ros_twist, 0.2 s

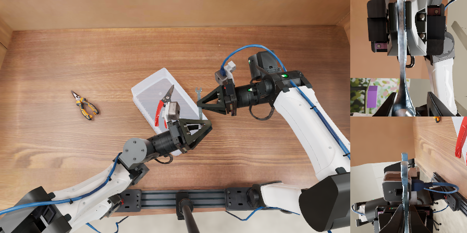R 263 -48 269, -7 96 -25, -10 -26 -96, 5. L 194 -55 285, 32 -93 20, 9 25 97, 30. Camera 62 30 788, 31 -1 -95, -2 -100 0

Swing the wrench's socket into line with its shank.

right_twist: {linear: {x: -0.003, y: 0.004, z: 0.008}, angular: {x: 0.03, y: 0.03, z: 0.00}}
right_gripper: {position: 0.000}
left_twist: {linear: {x: 0.002, y: 0.001, z: 0.000}, angular: {x: 0.00, y: 0.00, z: 0.00}}
left_gripper: {position: 0.000}
